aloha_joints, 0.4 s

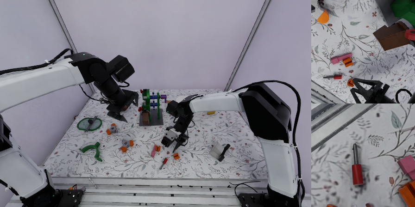R joints 44 123 88 -57 -38 -98, 204 -53 59, -48 41 -77, 63 77 2, 43. L joints -45 99 99 -71 4 -106, 269 122 238, 17 -28 -95, 86 -44 28, 82. Camera -74 2 598, 74 3 -67, 2 -100 -2
[-0.778, 1.723, 1.733, -1.245, 0.077, -1.855, 0.87, 0.775, 2.151, 1.531, -0.997, -0.660, -1.706, 0.45]

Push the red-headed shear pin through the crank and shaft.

[-0.778, 1.723, 1.733, -1.245, 0.077, -1.855, 0.87, 0.789, 2.150, 1.539, -1.031, -0.654, -1.716, 0.47]
